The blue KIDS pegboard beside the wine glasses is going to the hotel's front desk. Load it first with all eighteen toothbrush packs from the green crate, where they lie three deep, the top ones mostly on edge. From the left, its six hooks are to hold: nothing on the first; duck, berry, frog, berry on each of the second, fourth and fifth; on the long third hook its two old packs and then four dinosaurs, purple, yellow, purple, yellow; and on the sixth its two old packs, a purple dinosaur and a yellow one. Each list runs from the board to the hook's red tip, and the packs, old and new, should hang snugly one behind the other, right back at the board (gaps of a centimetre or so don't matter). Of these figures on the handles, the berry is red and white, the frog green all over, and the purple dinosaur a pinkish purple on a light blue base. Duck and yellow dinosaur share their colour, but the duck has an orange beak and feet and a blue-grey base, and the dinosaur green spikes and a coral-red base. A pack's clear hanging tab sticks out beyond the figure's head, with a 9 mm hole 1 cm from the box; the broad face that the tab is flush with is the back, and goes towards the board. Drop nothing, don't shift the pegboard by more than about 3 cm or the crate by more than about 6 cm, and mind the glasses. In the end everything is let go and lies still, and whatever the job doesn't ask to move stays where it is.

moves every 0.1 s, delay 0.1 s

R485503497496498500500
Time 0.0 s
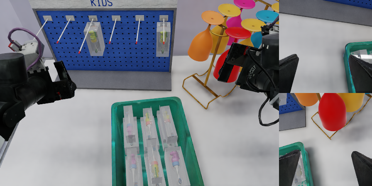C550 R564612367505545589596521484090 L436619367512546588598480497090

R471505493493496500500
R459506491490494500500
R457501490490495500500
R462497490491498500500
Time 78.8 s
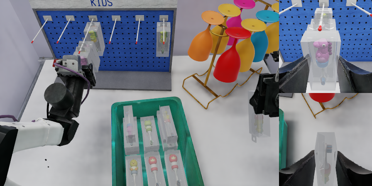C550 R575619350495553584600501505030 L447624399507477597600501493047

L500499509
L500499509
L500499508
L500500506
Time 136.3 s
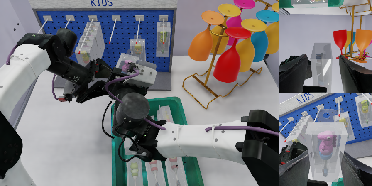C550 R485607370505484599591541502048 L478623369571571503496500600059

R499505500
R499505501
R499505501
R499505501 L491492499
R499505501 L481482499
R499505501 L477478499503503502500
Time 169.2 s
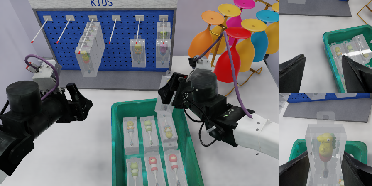C550 R517635375464528589588542523049 L451624356532536588593473476066

R502482518516513493490 L464507499503500509500
R502485515513510495490 L472507498502500507500
R504485516514511495490 L475505496503501508500
R505483516515512494490 L475504496503502509500
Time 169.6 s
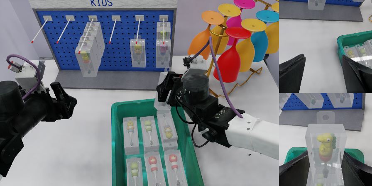C550 R516634378472522594592533520049 L440622357525533591596480481066

R503483516516513493490 L465502497504500510500
R503485513513510495490 L473503497503500508500
R505484514513511495490 L477501496504501509500
R505482514514512495490 L477498496504502511500
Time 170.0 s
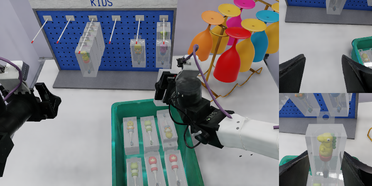C550 R516632381482514597596524515049 L427620358517529594598489486066

R503482515515513494490 L467494497506500513500
R501483516517515492490 L474497498504500510500
R503482517519517490490 L492498499503504507500
R504479519521519489490 L505498500502507504500
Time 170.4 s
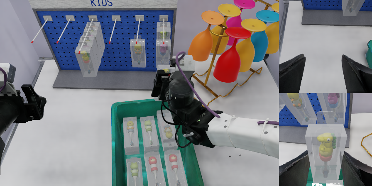C550 R514631385490505599599514509049 L418619357509528596600497492066

R504478518522520489490 L508499501502506502500
R507477520520518491490 L506499501502505502500
R509477519517515494490 L506499501502504501500
R511479514513512497490 L505499501502503501500
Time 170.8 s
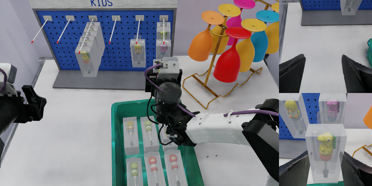C550 R512630391503489599600501497048 L419619357512527595599498488066

R511482512510508499490 L503499501
R509488511506505500490 L502500501
R508494512504504499490 L501502501
R509497513502503499490 L501504500
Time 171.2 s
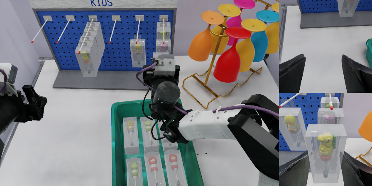C550 R512625394507482598600501493048 L419617357513525596599499487066

R509500514502503499490 L500505500
R509501513 L500506500
R507501512 L499506500
R506502509 L499504500
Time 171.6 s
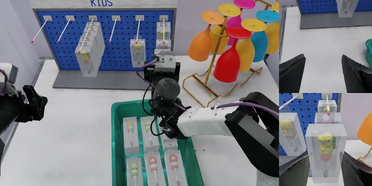C550 R514625397510481598599502490048 L420618357514525596599499486066

R505501507 L499502500
R504501505
R504501505
R504501505
R504502505
R504502504
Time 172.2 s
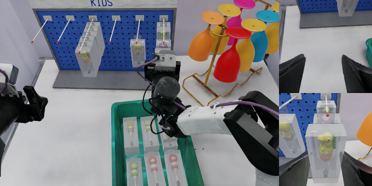C550 R514625398510481598599501490048 L420618357514525596599499486066

R502501502
hold
hold
hold
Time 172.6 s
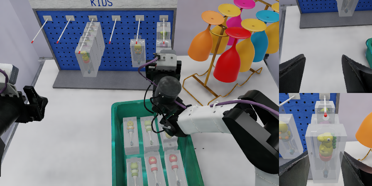C550 R515625399510480597599501490048 L420618357514525596599499486066

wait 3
R500502502
R500503505
R500502505
R500501504
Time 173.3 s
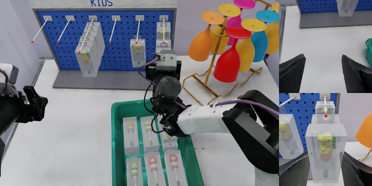C550 R515626399510480598599500490048 L420618357514525596599499486066

R500498503
R500497502
R500497502
R500497502
R500497502
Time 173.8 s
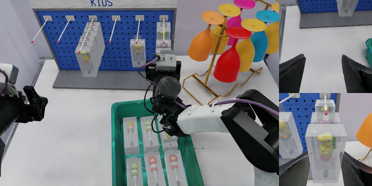C550 R515626399510480598599500490048 L420618357514525596599499486066

hold
hold
hold
R500502500
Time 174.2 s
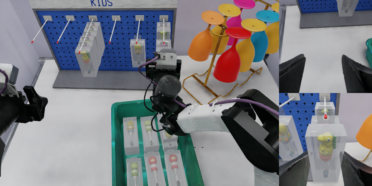C550 R515625400510480597599501490048 L420618357513525596599499486066

R500502500
R500502500
hold
hold
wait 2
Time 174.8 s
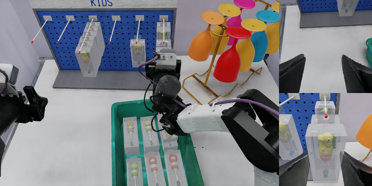C550 R515625400510480598599500490048 L420618357513526596599499486066

hold
R500500503
R501500506
R501500506
R500500505
R499501502
R498501501
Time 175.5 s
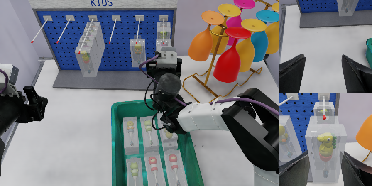C550 R515625401510480597599500490048 L420618357513526596599499486066

hold
hold
hold
hold
hold
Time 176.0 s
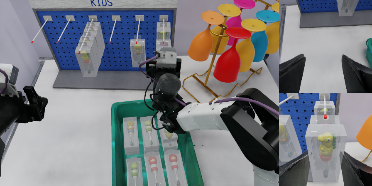C550 R515625402510480598599500490048 L420618357513526596599499486066

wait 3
R499500504
R499501509499499499490
R499502515
R501503520
R502503523
R501504522
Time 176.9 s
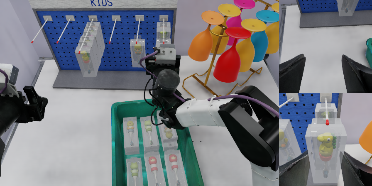C550 R515625408510480598599500490048 L420618357513526596599499486066

R500503516
R500502512
R500502510
R501501511
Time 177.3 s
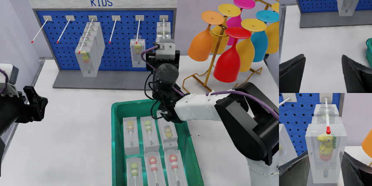C550 R515626412509481598600500490048 L420618357513526596599499486066

R502501511
R502501510
R503501509500501500490
R503500509
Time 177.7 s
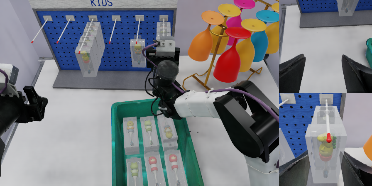C550 R516626415509481598600500490048 L420618357513526596599499486066

R503500506
R502501504
R502500501
R502500501
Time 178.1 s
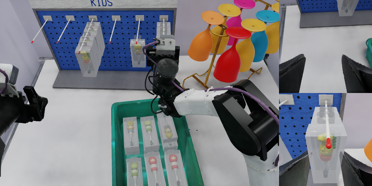C550 R516626416510481598600500490048 L420618357513526596599499486066

hold
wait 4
R501500500500500500516
R501500500500500500516
R500500500500500500514
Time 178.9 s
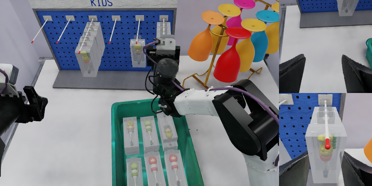C550 R516626416510481598599500490062 L420618357513526596599499486066

hold
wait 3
R498501486
R497501473
R497502461
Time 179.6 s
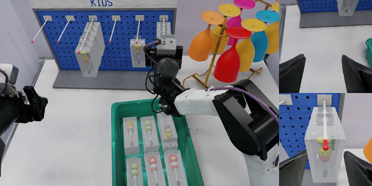C550 R517627416510482598599499490063 L420618357513526596599499486066

R498497453
R499486450503501503500
R503481451505502503500
R507486455501501501500
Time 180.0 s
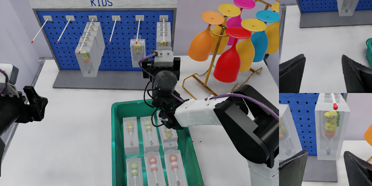C550 R513630403507484598600498493063 L420618357513526596599499486066

R508494459497499498500
R508502466491496495500
R507509471485493492500
R505518475480491490500
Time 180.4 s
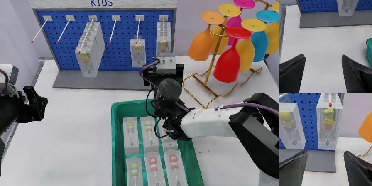C550 R514627394504487599600496495063 L420618357513526596599499486066

R503526476475489489500
R502534476472489488500
R502538476470489488500
R502536476469490490500
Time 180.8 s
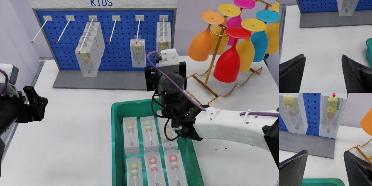C550 R514632388493509599599489508063 L420618357513526596599499486066

R503529478469492492500
R505524478470494494500
R507522477470496495500
R508523475469497495500
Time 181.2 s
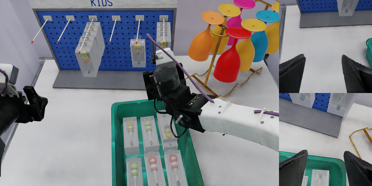C550 R513638384487536592597488519063 L420618357513526596599499486066

R510523475469498495500
R510524476468500496500
R510530476467501495500
R510534474466503494500
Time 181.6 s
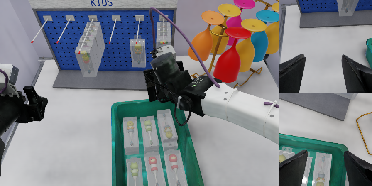C550 R513639380485559580597494523063 L420618357513526596599499486066

R510534473466504493500
R510530472467505494500
R511526473468506494500
R512524473468507494500
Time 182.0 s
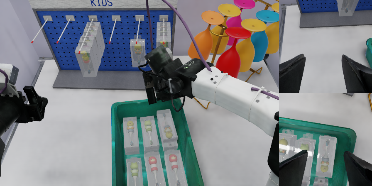C550 R513646375488579560598498522063 L420618357513526596599499486066

R513523473468508494500
R512524473470508494500
R513525472471509493500
R513528475476507494500
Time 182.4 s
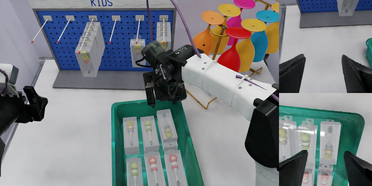C550 R514651371493593537599501515063 L420618357513526596599499486066

R511528479482506495500
R511525484488504496500
R509523488492502496500
R509524490494501496500
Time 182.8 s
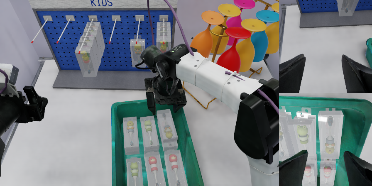C550 R514657368495597526599502510063 L420618357513526596599499486066

R509525491495501496500
R507524494497501496500
R506522496498501497500
R505520498499501497500
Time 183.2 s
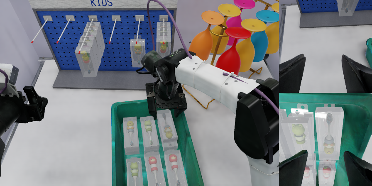C550 R515661366496597523599502510063 L420618357513526596599499486066

R506520498498501497500
R506518497498501497500
R506516497498500497500
R507514496498500497500
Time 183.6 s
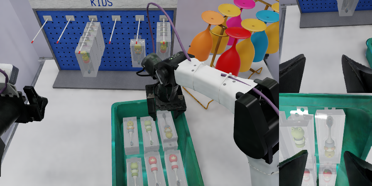C550 R515663367496597524600502510063 L420618357513526596599499486066

R507513496498500497500
R507512496498500496500
R507511496498500496500
R507509496498500496500
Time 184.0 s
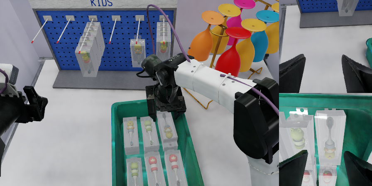C550 R515664366496597523600501510063 L420618357513526596599499486066

R506507498499500497500
R505504499
R503501501
R502499502
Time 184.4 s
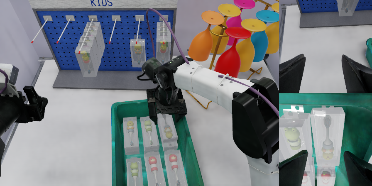C550 R516666365498598521600500510063 L420618357513526596599499486066

R501499502
R501499502
hold
hold
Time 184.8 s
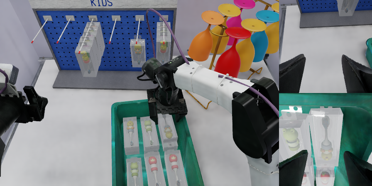C550 R516666365499598522600499509063 L420618357513526596599499486066

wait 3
R500499501500497500500
R501500502500495500500
R501502503500495501500
R499504503500497501500
